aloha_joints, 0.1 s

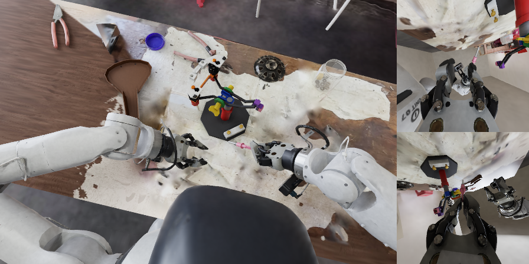R joints 60 -28 -40 -126 -144 -2 -40, 364 -87 210, 27 65 -71, -76 59 26, 3. L joints 146 22 -153 -130 -166 26 19, 322 50 183, 14 -79 -59, 98 2 20, 28. Camera 159 27 868, 31 7 -95, 22 -98 0
[2.540, 0.378, -2.672, -2.272, -2.905, 0.458, 0.324, 0.23, 1.045, -0.480, -0.704, -2.206, -2.521, -0.036, -0.702, 0.02]

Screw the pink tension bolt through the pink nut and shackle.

[2.540, 0.378, -2.672, -2.272, -2.905, 0.458, 0.324, 0.24, 1.016, -0.300, -0.756, -2.164, -2.590, 0.121, -0.666, 0.00]
